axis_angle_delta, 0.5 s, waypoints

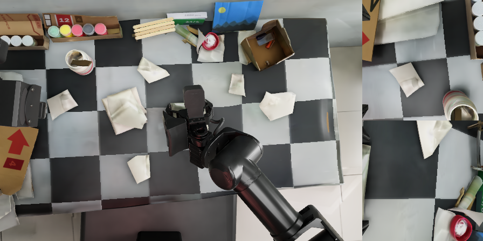R 361 -111 0, 56 2 -82, 4 -100 0, 97. L 375 301 135, 0 0 -100, -18 -98 0, 105. Camera 301 -29 872, 1 -7 -100, -10 -99 7

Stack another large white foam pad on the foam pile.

right position: -0.2 0.1 1.8; rotation: 0.25 0.30 0.92 0.2; gripper: 8.8
left position: 0.0 0.0 0.0; rotation: 0.52 -0.76 0.39 0.1
